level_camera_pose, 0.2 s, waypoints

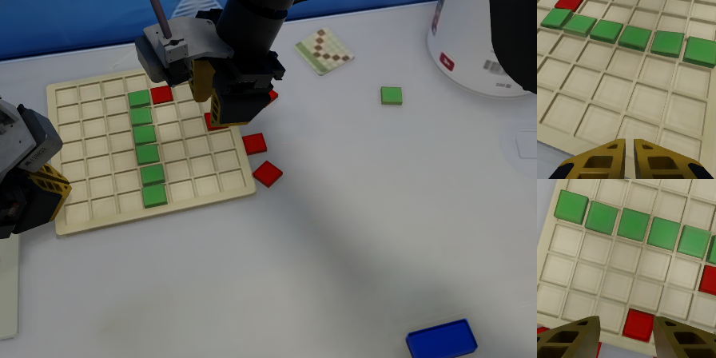R -61 492 417, -41 89 -21, -50 -2 87, 33. L -220 527 333, 64 62 45, 56 3 -83, 4. Camera 546, 0 84 55, 100 0 0
R485623354459589479450498587033 L445632333564562545556503417004

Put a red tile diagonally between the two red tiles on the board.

R497621346469594485430489570033 L445635331562567542557500418004
